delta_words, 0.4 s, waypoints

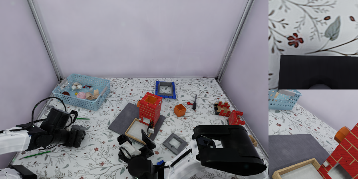R -4 580 376, -20 7 98, 81 -55 21, 93. L -287 633 422, 12 82 56, 97 1 -22, 90. Camera 678, 0 64 77, 100 1 0

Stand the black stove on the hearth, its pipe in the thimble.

R right 0 open 1 L down 2 near 2 tipaway 0 close 3
